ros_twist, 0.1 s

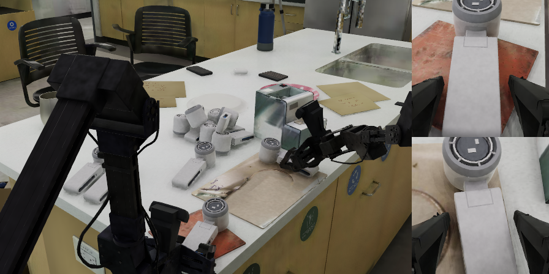R 719 -234 27, 71 42 -56, 57 -81 13, 62. L 407 45 21, 81 -53 -26, -55 -84 0, 62. Camera -285 107 577, 90 -10 -42, -11 -99 0

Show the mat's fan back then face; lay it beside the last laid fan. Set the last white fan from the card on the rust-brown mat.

right_twist: {linear: {x: 0.000, y: 0.000, z: 0.000}, angular: {x: 0.00, y: 0.00, z: 0.00}}
right_gripper: {position: 0.062}
left_twist: {linear: {x: 0.000, y: 0.000, z: 0.000}, angular: {x: 0.00, y: 0.00, z: 0.00}}
left_gripper: {position: 0.059}
